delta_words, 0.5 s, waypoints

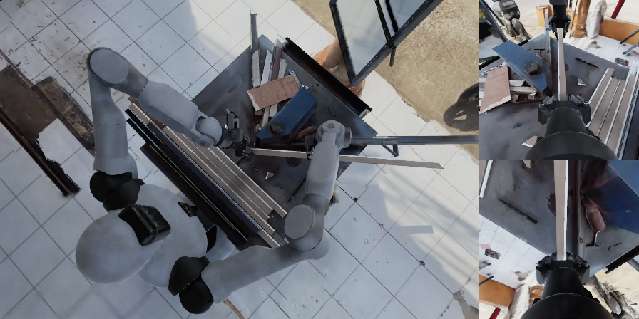R 391 1148 242, 31 95 -2, 8 0 100, 28. L 64 1148 268, 59 80 -5, -8 0 -100, 28. Camera 1219, 0 98 20, 100 0 0

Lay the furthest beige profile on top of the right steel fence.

R right 20 down 5 away 14 ccw 3 tipright 2 close 28 L right 22 near 2 ccw 3 tipright 2 close 28
